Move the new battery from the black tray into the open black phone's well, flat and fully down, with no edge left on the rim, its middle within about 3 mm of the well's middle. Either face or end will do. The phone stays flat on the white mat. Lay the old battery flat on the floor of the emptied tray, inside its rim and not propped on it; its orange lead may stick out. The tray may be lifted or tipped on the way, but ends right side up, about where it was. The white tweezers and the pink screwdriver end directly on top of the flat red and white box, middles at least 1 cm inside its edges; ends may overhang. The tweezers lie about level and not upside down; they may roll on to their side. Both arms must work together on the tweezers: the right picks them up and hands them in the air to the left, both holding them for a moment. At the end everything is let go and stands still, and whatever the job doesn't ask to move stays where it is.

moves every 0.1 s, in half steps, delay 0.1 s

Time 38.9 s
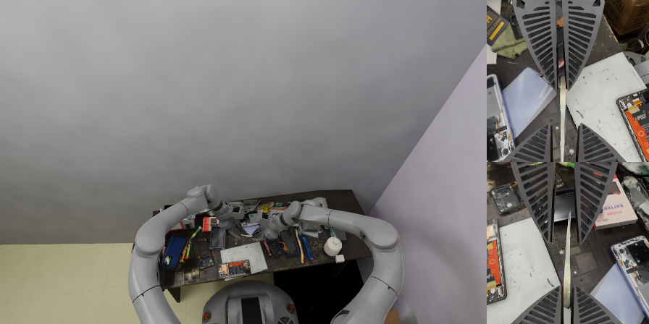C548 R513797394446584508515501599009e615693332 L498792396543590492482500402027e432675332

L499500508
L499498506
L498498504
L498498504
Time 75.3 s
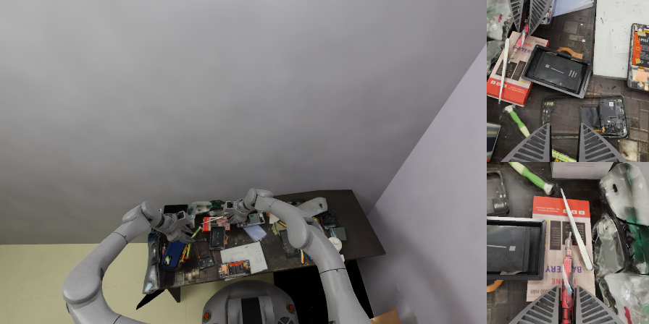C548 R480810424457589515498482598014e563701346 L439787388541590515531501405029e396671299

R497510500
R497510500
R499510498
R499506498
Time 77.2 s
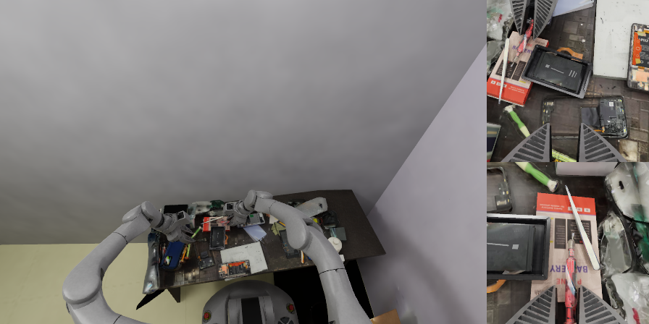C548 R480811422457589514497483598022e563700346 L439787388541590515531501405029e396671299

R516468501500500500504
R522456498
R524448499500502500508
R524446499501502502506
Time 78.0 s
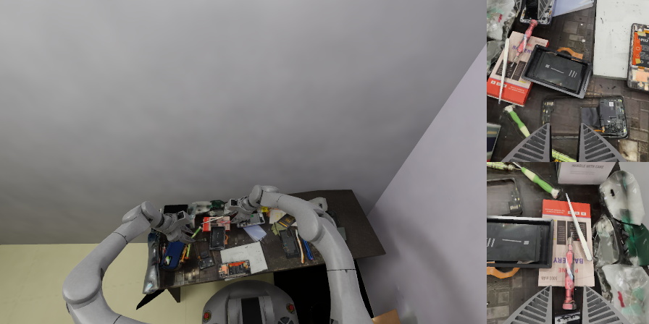C548 R485801421457589514497483598028e570688347 L439787388541590515531501405029e396671299

R501496502
hold
hold
R500498503
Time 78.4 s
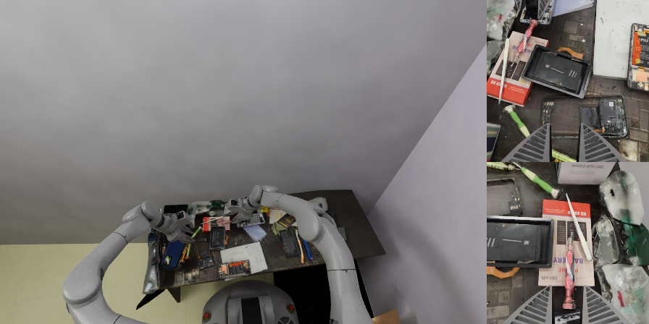C548 R485801421457589514497483598028e570688347 L439787388541590515531501405029e396671299

R500498503
hold
hold
hold
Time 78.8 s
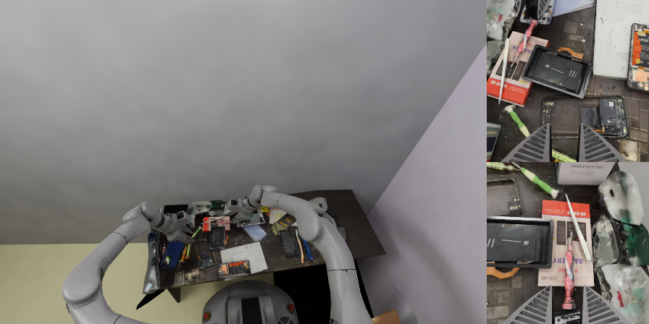C548 R485800421457589514497483598028e570688347 L439787388541590515531501405029e396671299

hold
hold
hold
hold
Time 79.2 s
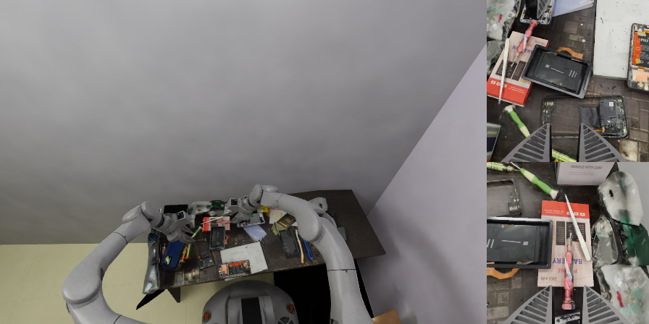C548 R485800421456589514497483598028e570688347 L439787388541590515531501405029e396671299

done
